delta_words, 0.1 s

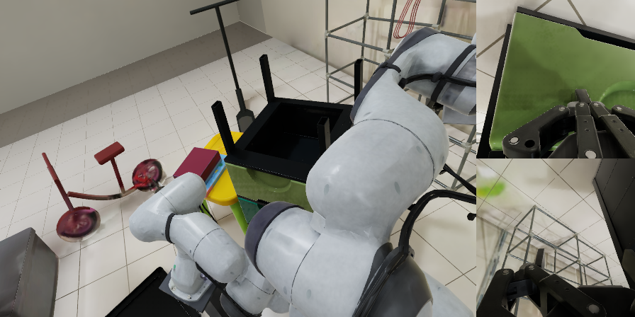R 429 496 583, 19 88 43, -91 0 40, 88. L 18 1273 688, 12 79 60, -97 -3 23, 0. Camera 1455, -16 65 74, 97 23 0

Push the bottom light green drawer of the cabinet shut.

R close 1 L right 29 up 7 near 12 tipnear 1 cw 3 tipright 1 open 1
